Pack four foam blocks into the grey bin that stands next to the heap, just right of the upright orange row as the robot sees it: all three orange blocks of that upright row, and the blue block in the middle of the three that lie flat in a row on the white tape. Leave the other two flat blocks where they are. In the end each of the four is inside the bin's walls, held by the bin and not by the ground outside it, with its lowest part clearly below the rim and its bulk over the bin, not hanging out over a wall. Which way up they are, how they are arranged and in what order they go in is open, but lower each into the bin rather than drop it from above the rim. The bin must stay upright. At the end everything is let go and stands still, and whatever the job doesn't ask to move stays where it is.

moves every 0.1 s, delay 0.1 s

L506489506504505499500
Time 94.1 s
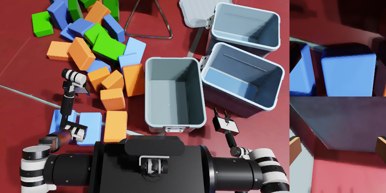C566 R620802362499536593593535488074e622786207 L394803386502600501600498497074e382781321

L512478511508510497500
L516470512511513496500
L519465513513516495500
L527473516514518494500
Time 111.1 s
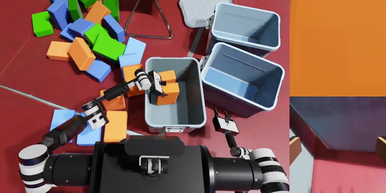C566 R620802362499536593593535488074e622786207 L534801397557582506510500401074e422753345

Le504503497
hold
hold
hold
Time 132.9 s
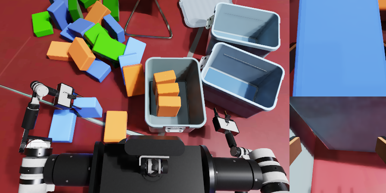C566 R620802362499536593593535488074e622786207 L395801371557582501502500400074e336774296

L506509500500500500463e510508498
L502503500500500500463e507505499
L501500500501500500472
L500500500501500500473
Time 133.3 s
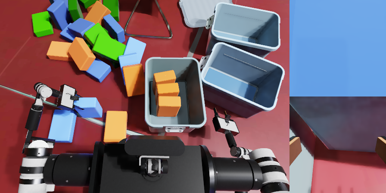C566 R620802362499536593593535488074e622786207 L397803371557582501502500400064e338777296

L500500500500500500473
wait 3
L500485500
L500469501
L500455503
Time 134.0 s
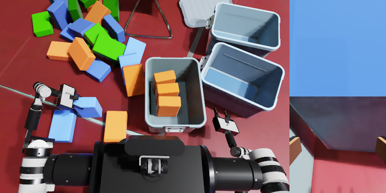C566 R620802362499536593593535488074e622786207 L397797371557582501501500400064e337774299

L500445503
L501441504
L503440504
L509439504501501500490e504475539
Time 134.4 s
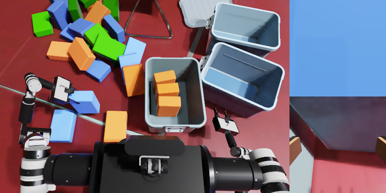C566 R620802362499536593593535488074e622786207 L397772371557582500502499400064e336765311

L513439503e508473542
L521442503501501500490
L527445502
L535450500500502500490
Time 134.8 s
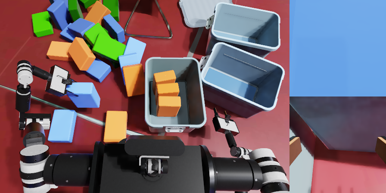C566 R620802362499536593593535488074e622786207 L406747372557582500500500400064e340752328

L541455499
L548463498
L552470498501502500490
L555478496
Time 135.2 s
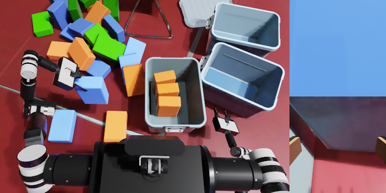C566 R620802362499536593593535488074e622786207 L426731371557582498498500400064e351741343

L557484494
L559491493500501500490
L561495493e551497519
L559498491500502500490e552499515
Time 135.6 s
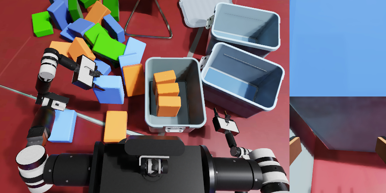C566 R620802362499536593593535488074e622786207 L452726368557582498497500400064e370736353

L561499489
L560499488
L561499487
L560500487500502500490
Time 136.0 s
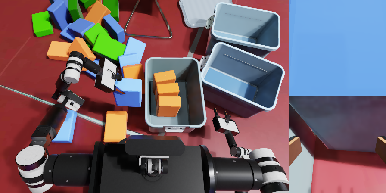C566 R620802362499536593593535488074e622786207 L479726362557582497495500400064e391735357

L560500487e551496501
L560500485e549494500
L561499483
L559500485500501500490
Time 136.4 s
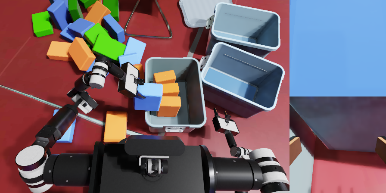C566 R620802362499536593593535488074e622786207 L505726356557582496494500400064e411732357

L560499485
L554513488500501500490e529491496
L547526491e520501494
L527541496
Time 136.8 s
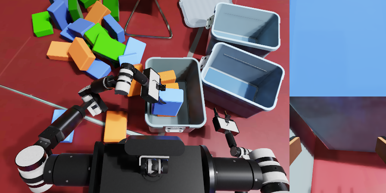C566 R620802362499536593593535488074e622786207 L529732351557582496492500400064e424732355

L513551497
L506556499
L501557499
L499556499
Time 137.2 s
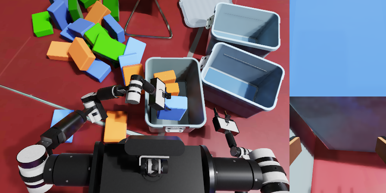C566 R620802362499536593593535488074e622786207 L533755350557582496492501400064e423744349

L499556499
L499557500e496545472
L499557500e500547466
L500554497
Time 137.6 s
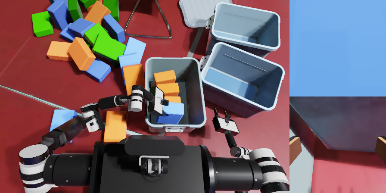C566 R620802362499536593593535488074e622786207 L533779350557582496492501400064e419761340

L499552498
L499541499e502529471
L499532499e508527470
L501523498
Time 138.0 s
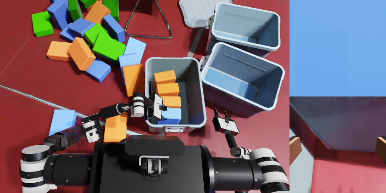C566 R620802362499536593593535488074e622786207 L532797350557582496492501400064e418773330

L500516499
L500509500500501500514e507510486
L499504499500501500510e510509485
L501501499499500500505
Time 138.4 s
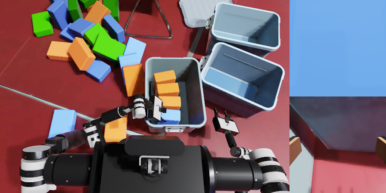C566 R620802362499536593593535488074e622786207 L532802350557582495491500400075e420777324

hold
hold
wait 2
L497486500
L493472500
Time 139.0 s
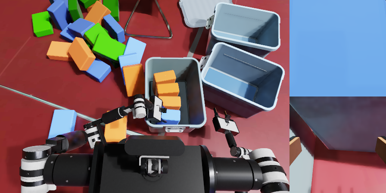C566 R620802362499536593593535488074e622786207 L532799350557582495491500400074e421776324

L492464501
L492460501e507490509
L492459501e507488511
L492459501
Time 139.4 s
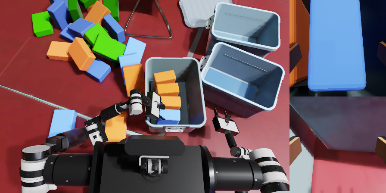C566 R620802362499536593593535488074e622786207 L528783350557582495491500400074e423772329

L493465502
L494470501
L497484501
L500496501e495496506
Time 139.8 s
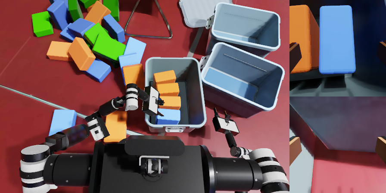C566 R620802362499536593593535488074e622786207 L525771351557582495491500400074e424767333

Le495497505
hold
hold
hold
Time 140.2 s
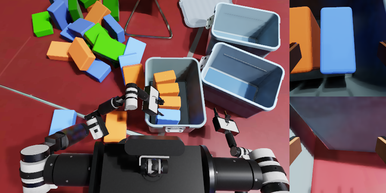C566 R620802362499536593593535488074e622786207 L525771351557582495491500400074e424766334

hold
hold
hold
hold
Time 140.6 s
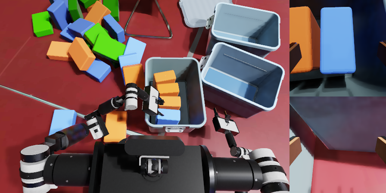C566 R620802362499536593593535488074e622786207 L525771351557582495491500400074e424766334

hold
hold
hold
hold
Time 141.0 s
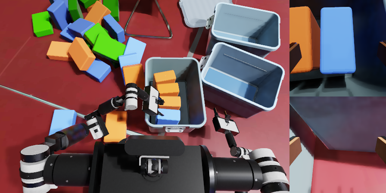C566 R620802362499536593593535488074e622786207 L525771351557582495491500400074e424766334

hold
hold
hold
hold
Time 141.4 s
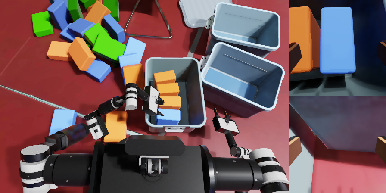C566 R620802362499536593593535488074e622786207 L525771351557582495491500400074e424766334

done
